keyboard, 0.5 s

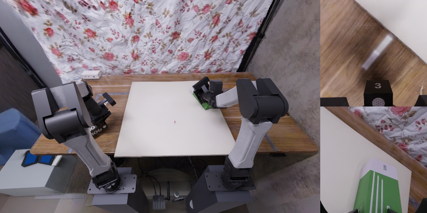R 271 576 645, -17 43 89, 80 -46 38, 49. L -350 579 416, 13 98 11, 67 -1 -74, 31. Camera 634, -1 72 69, 100 2 0

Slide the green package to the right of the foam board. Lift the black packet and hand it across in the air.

R> d115 f8 s27 e2 L> w1 x31
